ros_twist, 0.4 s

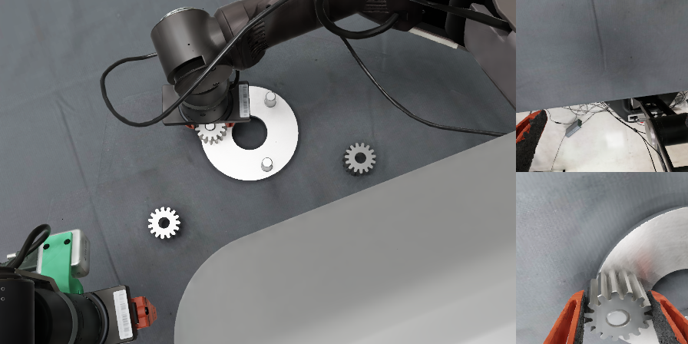R 387 30 34, -1 0 -100, -37 -93 0, 43. L 189 224 172, -10 -3 -100, -18 -98 4, 99. Camera 175 51 770, 17 -7 -98, -40 -92 0

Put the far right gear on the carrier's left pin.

right_twist: {linear: {x: 0.002, y: 0.001, z: 0.002}, angular: {x: -0.02, y: 0.01, z: 0.00}}
right_gripper: {position: 0.064}
left_twist: {linear: {x: 0.000, y: 0.000, z: 0.000}, angular: {x: 0.00, y: 0.00, z: 0.00}}
left_gripper: {position: 0.099}
